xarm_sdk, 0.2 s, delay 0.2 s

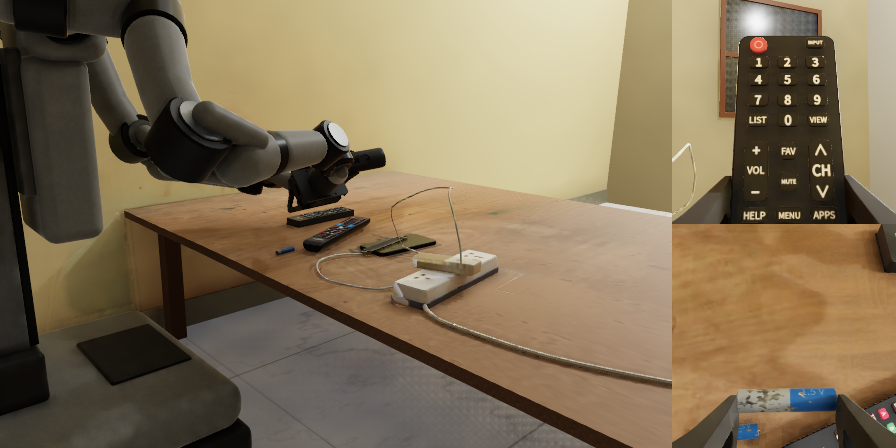R 397 -120 94, 3 78 -62, 100 -1 4, 42. L 559 -86 159, 52 -78 34, 0 40 92, 45. Camera -258 -1025 341, 62 75 -25, 77 -64 0
right.set_servo_cartesian([397.1, -120.2, 94.3, 176.2, -51.3, 92.5])
right.set_gripper_position(398)
left.set_servo_cartesian([558.6, -85.8, 158.7, 69.8, 12.2, 29.2])
left.set_gripper_position(422)

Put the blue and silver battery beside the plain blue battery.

right.set_servo_cartesian([367.3, -113.5, 59.1, 179.0, -46.8, 94.0])
right.set_gripper_position(353)
left.set_servo_cartesian([558.6, -85.9, 158.8, 69.8, 12.2, 29.2])
left.set_gripper_position(0)
